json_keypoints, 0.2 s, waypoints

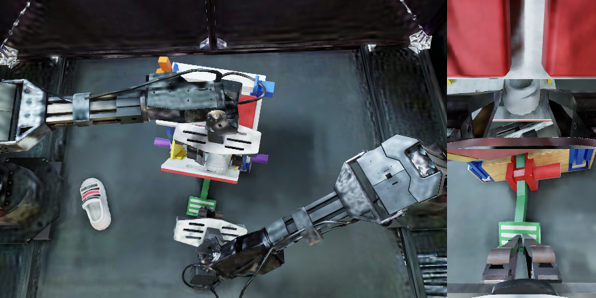R -45 32 23, 60 22 -77, -9 -94 -34, 0. L 22 -3 170, -4 1 -100, -21 -98 0, 45. Camera -231 -17 837, 39 0 -92, -3 -100 -1
{"right": {"points": [-117.2, 5.8, 115.8, -44.2, 41.5, 26.9, -46.1, 22.7, 20.1]}, "left": {"points": [26.5, -3.8, 289.7, 15.3, -34.6, 169.8, 29.3, 29.2, 169.9]}}

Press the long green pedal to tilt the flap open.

{"right": {"points": [-117.3, 5.8, 111.2, -43.4, 40.5, 22.7, -45.3, 21.8, 16.0]}, "left": {"points": [27.0, -4.9, 287.6, 20.2, -13.6, 167.7, 24.4, 6.1, 167.7]}}
